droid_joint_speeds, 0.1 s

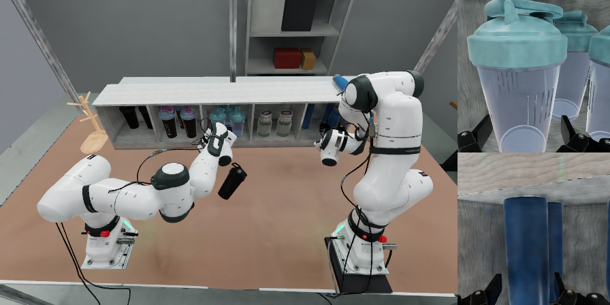R joints 17 27 -13 -141 -153 103 1, 635 -597 163, 94 -33 0, 33 94 1, 67. L joints 74 -90 -107 -105 28 172 -125, 628 86 114, 97 12 -21, 12 -99 1, 85. Camera -441 -3 967, 71 2 -70, 2 -100 -1

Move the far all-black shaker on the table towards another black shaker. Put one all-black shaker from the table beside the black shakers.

[0.11, -0.33, 0.06, -0.36, 0.19, -0.07, -0.03, 0.25, -0.18, 0.15, -0.05, -0.14, 0.34, -0.11, -0.27, 0.04]
